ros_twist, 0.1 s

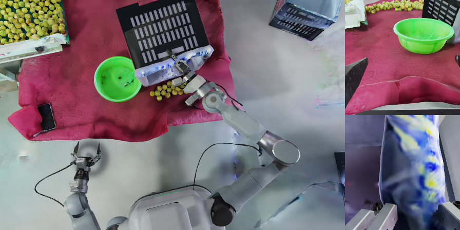R 692 -155 786, 86 48 15, -18 2 98, 13. L 418 317 534, 92 -29 -27, -30 -95 -1, 101. Camera 254 -54 1843, 15 -5 -99, -23 -97 2

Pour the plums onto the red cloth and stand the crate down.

right_twist: {linear: {x: 0.116, y: 0.007, z: -0.001}, angular: {x: 0.00, y: 0.26, z: 0.06}}
right_gripper: {position: 0.000}
left_twist: {linear: {x: 0.000, y: 0.000, z: 0.000}, angular: {x: 0.00, y: 0.00, z: 0.00}}
left_gripper: {position: 0.101}
